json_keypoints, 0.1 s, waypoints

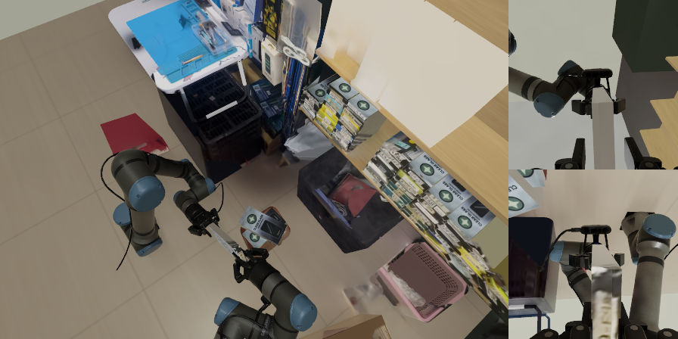R 306 -106 485, -15 81 -57, -99 -13 7, 21. L 279 42 372, 14 -86 50, 99 13 -6, 38. Camera 249 -277 1462, 26 36 -90, 82 -57 0
{"right": {"points": [323.3, -203.1, 553.6, 326.2, -103.8, 483.2, 285.2, -109.1, 486.2]}, "left": {"points": [262.5, 144.5, 312.4, 307.9, 45.3, 370.1, 250.9, 38.0, 373.7]}}

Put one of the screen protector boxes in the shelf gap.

{"right": {"points": [323.5, -205.8, 556.6, 316.2, -108.0, 486.8, 296.4, -110.5, 488.2]}, "left": {"points": [263.0, 144.3, 312.3, 307.8, 45.0, 370.0, 251.5, 37.8, 373.4]}}
